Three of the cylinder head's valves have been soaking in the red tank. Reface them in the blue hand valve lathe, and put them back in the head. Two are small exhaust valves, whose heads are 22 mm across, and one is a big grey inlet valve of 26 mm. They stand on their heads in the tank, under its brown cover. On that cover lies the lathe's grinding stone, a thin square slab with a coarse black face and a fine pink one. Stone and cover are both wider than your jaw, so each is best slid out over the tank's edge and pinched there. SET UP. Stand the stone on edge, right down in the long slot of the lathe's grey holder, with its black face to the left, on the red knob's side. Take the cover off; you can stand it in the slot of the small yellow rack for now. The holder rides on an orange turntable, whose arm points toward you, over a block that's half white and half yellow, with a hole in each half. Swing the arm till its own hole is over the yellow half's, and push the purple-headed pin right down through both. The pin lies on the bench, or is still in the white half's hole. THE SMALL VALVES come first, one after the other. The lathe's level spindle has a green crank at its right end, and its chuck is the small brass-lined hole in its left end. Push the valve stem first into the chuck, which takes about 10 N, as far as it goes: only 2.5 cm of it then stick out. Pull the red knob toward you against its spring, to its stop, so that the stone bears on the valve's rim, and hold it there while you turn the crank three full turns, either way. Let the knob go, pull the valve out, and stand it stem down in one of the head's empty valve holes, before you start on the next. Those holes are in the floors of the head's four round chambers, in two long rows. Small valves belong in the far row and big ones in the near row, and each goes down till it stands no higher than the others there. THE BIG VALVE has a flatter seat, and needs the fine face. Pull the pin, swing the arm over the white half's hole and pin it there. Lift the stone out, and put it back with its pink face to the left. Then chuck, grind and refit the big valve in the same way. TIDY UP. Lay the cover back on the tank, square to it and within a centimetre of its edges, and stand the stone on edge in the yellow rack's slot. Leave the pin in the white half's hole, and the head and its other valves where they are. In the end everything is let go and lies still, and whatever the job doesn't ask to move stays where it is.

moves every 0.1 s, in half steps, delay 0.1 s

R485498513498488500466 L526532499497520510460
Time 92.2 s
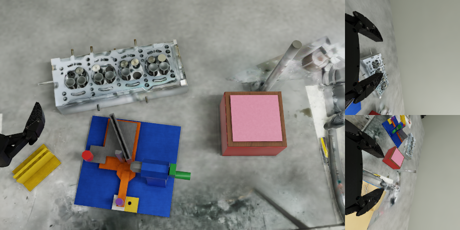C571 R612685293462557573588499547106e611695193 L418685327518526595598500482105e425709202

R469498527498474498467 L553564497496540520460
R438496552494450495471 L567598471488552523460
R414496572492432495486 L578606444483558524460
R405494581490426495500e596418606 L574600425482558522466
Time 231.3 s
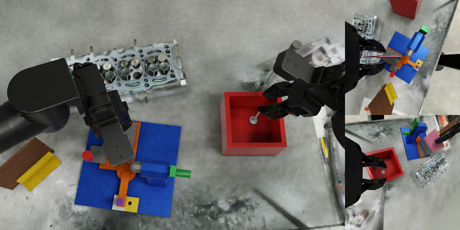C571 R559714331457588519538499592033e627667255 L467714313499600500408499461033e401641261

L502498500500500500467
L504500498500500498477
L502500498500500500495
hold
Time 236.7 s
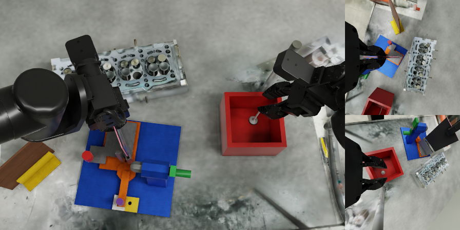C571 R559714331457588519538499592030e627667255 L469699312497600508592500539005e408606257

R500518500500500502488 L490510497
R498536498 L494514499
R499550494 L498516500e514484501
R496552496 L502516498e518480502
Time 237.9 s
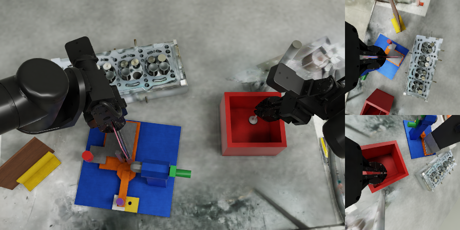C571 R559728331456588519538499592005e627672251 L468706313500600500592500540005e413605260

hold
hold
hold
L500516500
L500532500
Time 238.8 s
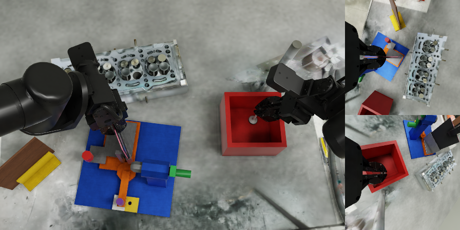C571 R559728331456588519538499592005e627672251 L468713313501600500592499540005e413607262

L498506500
hold
L498502500500500502526
L498502498500500502526
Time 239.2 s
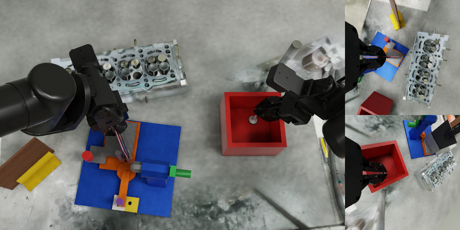C571 R559728331456588519538499592005e627672251 L468714313500600501592499539009e415606263

L500502500500500500521
L502500500500500500508
hold
hold
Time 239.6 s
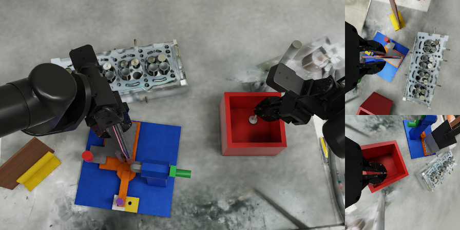C571 R559728331456588519538499592005e627672251 L468714313500600501592500540030e415605263

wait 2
L500480500
L500460500
R502486500 L498434504497490492500
R502468500 L492418503492480483500
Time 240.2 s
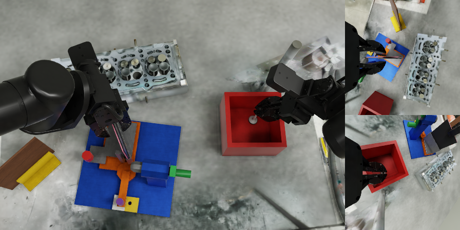C571 R559728331457588518538500592005e627671252 L468707312502600498591499542030e413605260

R500432502 L481424510487460469516
R497402506 L477436512480444458516
R499388510 L469450511474438455512
R499386508 L471456509475438453505
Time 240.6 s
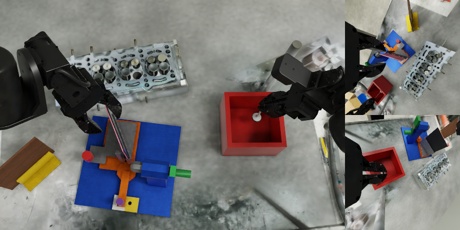C571 R559713330457588518539501592005e628667254 L465693313532594490567485572045e402607251

R476410479511476509497 L476464504475438453500
R452430455520454518497 L476470500472438455500
R430452437519450530496 L482478494470442455500
R413460431516452542496 L487484491468444455500
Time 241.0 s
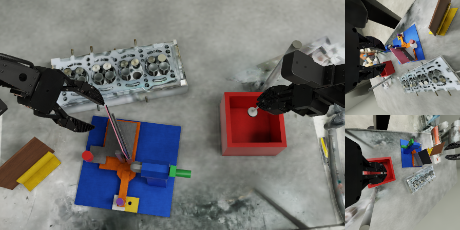C571 R549697322441580513513494599005e631665250 L461685314566575494523487597046e391616240

R400466440506470555496 L489494487464444454500
R395466449498486564496e468600459 L492500483462446454500
R388466454487500569496e444630454 L494508479458450456500
R384466456481510572496 L496512476454452455500
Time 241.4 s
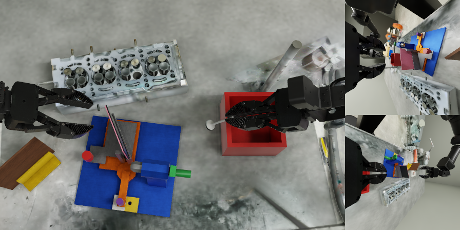C571 R527690311411546504503496600005e626679239 L460684311587549508482515597046e383627228

R384468454477518568496 L501520474450454457500
R384470450473522564496 L501526470448456457500
R385472448472522553496 L503530468446460456500e490564443
R383476444471522545496 L505534466444462458500
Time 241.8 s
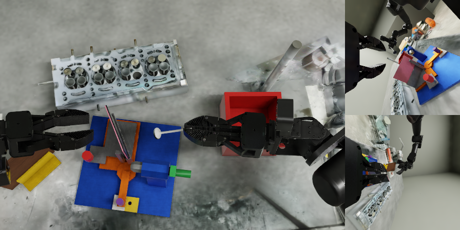C571 R503684304402505517517518597005e609701225 L460689306594525525465558574046e379638216

R406480452477516530496e403554428 L507534469442466460500
R430484461482508520496e425532448 L507534467440468458500
R466486482493504511496 L507534467436470459500
R489492491 L509530467434472461500
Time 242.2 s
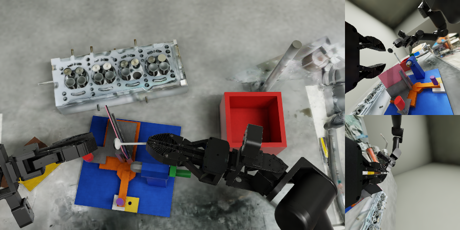C571 R488682296404492525521534592005e595710214 L461695300591511540475592531046e379647206

R502494500 L509520473438472461500
R502494500 L511512475438470460500
R500494500 L514494481442470454500e507514448
R500496500 L516478485447468450500e509504447
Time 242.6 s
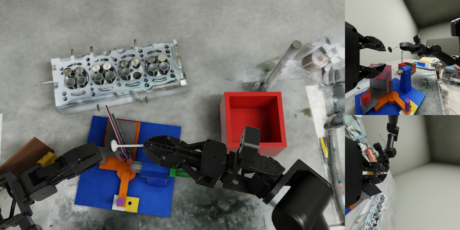C571 R488681296404492525521534592005e594710213 L463696297583505556505599483046e380652197

Re512496505 L517474492460472456500
Re514496505 L519470494476476461500
L512482497488488479500
L504496496497498494500
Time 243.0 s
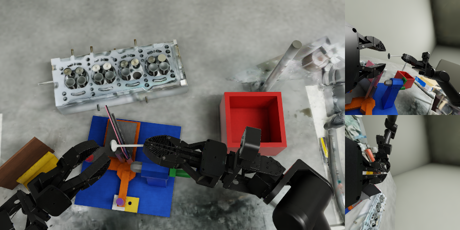C571 R488681296404491525521533592005e595710213 L466691296573498568533588467046e382653190

hold
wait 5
L514496505
L527492511500502502500
L535486514
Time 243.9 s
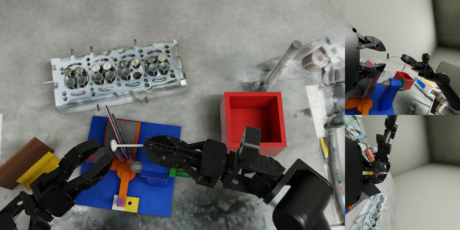C571 R488681296404491525521533592005e595710214 L468690297573498568533588467046e381653192

L533488513
L521492506
L508496501
L502498500500500500460
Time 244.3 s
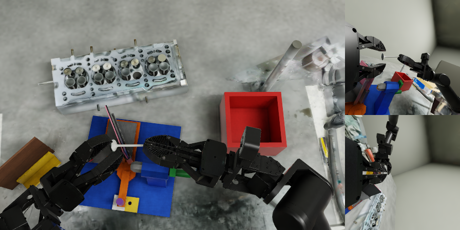C571 R488681296404491525521533592005e595710214 L472689299574499567532588466046e380652196

L500498500500500500460
L500498500500500500464
L500500500500500500475
L500500500500500500475
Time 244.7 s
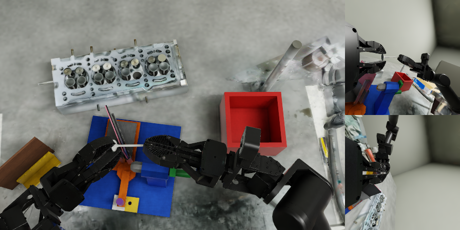C571 R488681296404491525521533592005e595710214 L472689299574499567532588466026e380652196

L500500500500500500475
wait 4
R500500500500500500522
R500500500500500500522
R500500500500500500518
R500500500500500500507
hold
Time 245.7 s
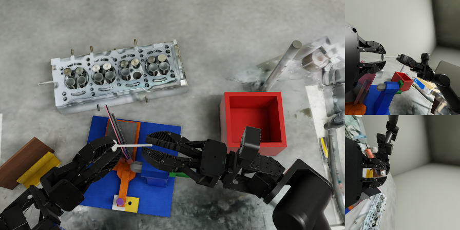C571 R488681296404491525521533592025e596709213 L472689299574499567532588466026e380652196

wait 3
R517502496
R531502491
R556514486503502494500 L488512495501502506490
R572522481507504489500 L477526492503502512490
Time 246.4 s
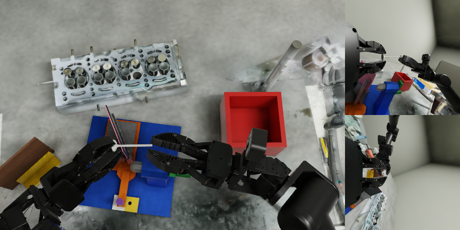C571 R494681294403492525521532592025e600706209 L472689298575499566531589466026e381652194

R565550478527506471509 L451552487506500523490
R549576477545510454509 L436572477507500531490
R544588466547506449507 L424582476507500533490
R544594458545502448500 L424582476509502533490e504492476
